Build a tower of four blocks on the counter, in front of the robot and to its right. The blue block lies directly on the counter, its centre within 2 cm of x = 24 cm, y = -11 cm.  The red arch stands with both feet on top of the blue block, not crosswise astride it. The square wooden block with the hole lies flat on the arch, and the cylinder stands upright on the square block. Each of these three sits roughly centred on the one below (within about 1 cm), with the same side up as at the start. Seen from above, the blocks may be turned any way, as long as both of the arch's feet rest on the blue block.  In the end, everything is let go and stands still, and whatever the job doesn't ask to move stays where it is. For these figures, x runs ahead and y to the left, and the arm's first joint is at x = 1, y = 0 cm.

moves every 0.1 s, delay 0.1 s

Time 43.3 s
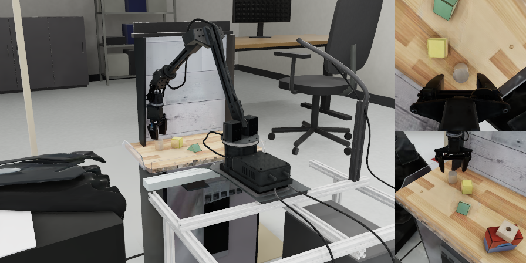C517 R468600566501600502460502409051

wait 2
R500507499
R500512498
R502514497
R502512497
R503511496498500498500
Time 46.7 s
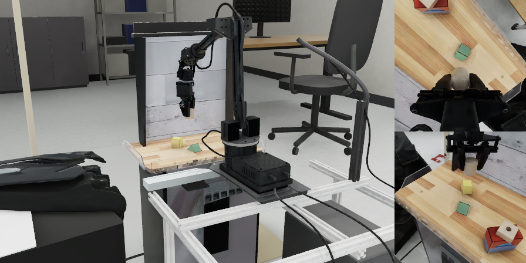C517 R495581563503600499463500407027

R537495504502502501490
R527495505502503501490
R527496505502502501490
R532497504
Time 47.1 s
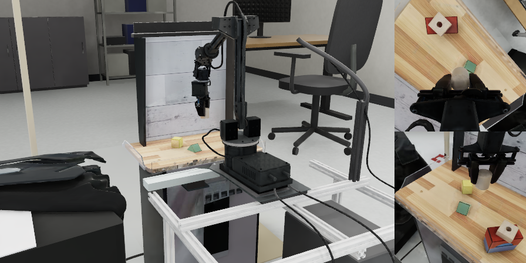C517 R509581564502600498463499407027

R535497504502502501490
R527496505503503501490
R521501504502502501490
R518505503
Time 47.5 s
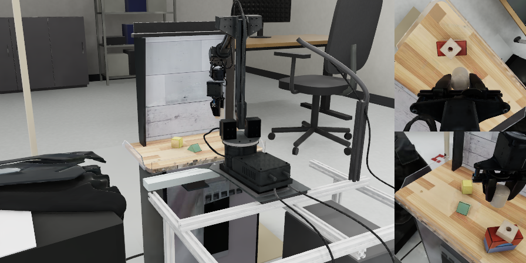C517 R519582564502600499463500407027

R516505503
R513504503
R510503503
R508503502
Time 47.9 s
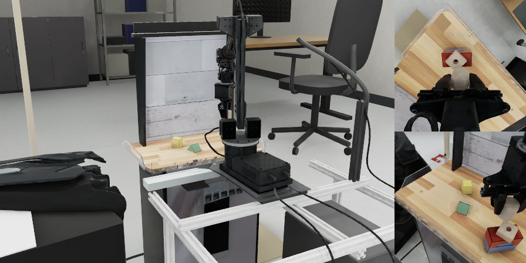C517 R524584564502600500462501407027

R507502503
R508502503
R508502503
R507502502
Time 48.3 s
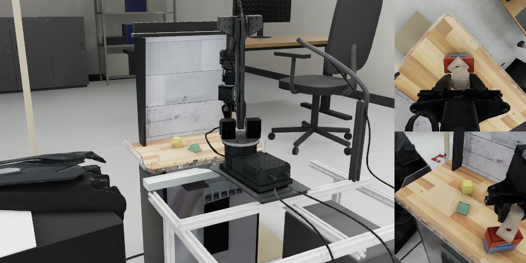C517 R527585564502600500462501407028

R504501503
R502500503
R501499503
R501498503
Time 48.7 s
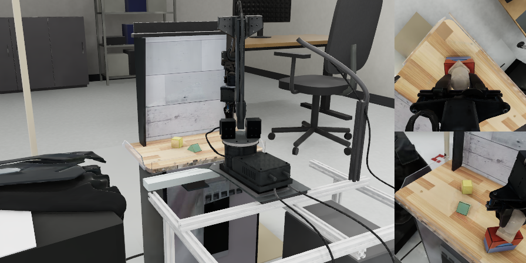C517 R527586564502600500462501408028

R500498503
R500498503
R501498502
R500499502
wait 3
R501503500
R501506499501501499490
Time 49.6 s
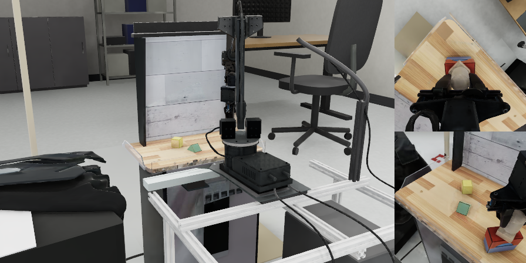C517 R527586565502600501462502408028

R500505499
R500506497
R500508498
R500507497
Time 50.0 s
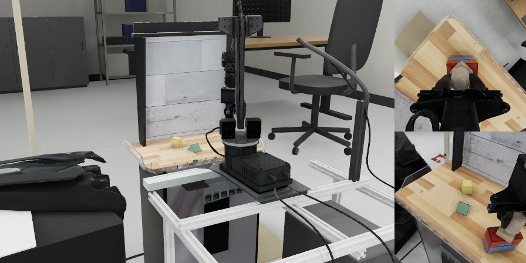C517 R527588565502600503462503408028

R500504498
R500504498
R500505498
R500505498
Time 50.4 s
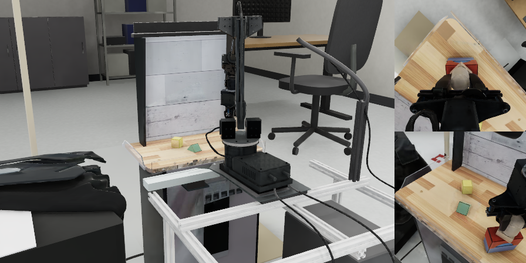C517 R527589565502600503462503408028

R500504498
R500505498
R500506499
R500500500
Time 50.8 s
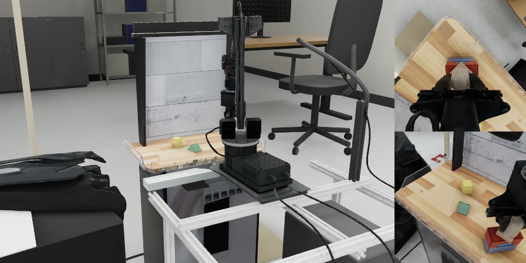C517 R527589565502600503462504408028

R500500500500500500490
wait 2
R500501500500500500525
R500501499500500500525
R500501499499500500516
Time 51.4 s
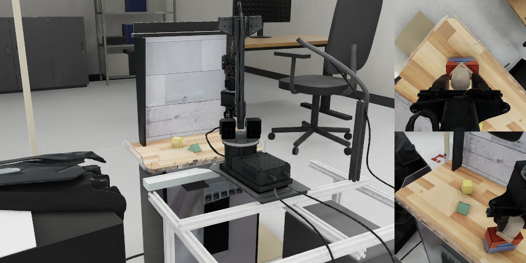C517 R527589565502600504462504408049

hold
hold
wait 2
R500480500
R500460500
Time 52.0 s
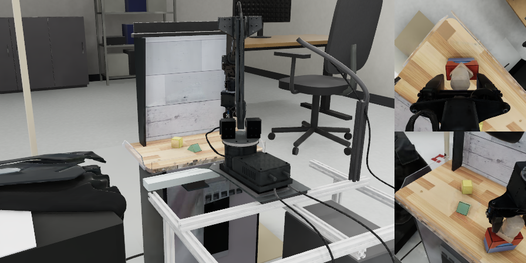C517 R527589563502600499462500408051

R496451496
R491452489504500500500
R493471492503500500500
R496488500503499500500
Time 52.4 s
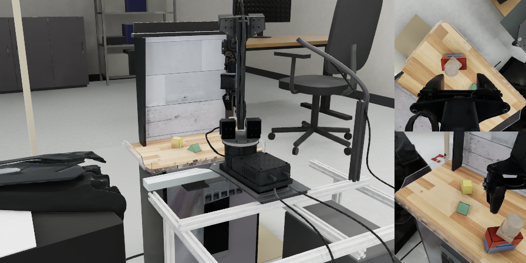C517 R526572560501600502461502408051

R498496501
R499497501
R499497501
R498497501
R499498500
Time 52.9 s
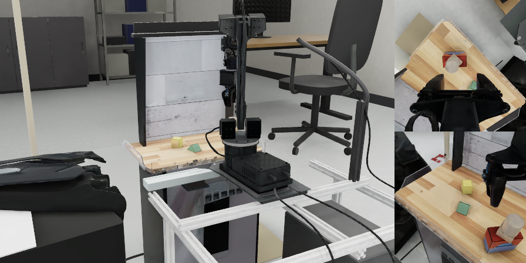C517 R526572561501600502461503408051

R499499500
hold
hold
hold
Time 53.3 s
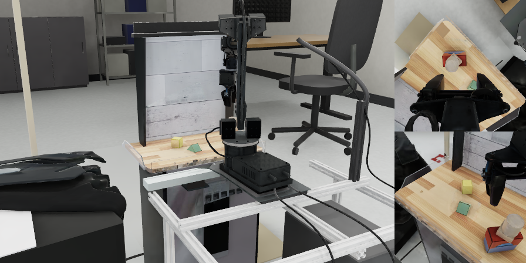C517 R526572561501600502461502408051

hold
hold
hold
hold
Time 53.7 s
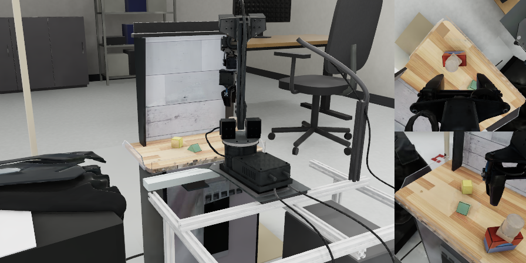C517 R526572561501600502461502408051

hold
hold
hold
hold
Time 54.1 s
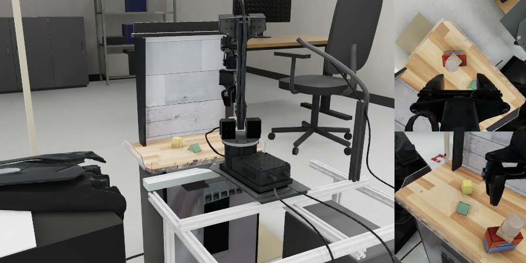C517 R526572561501600502461502408051

done
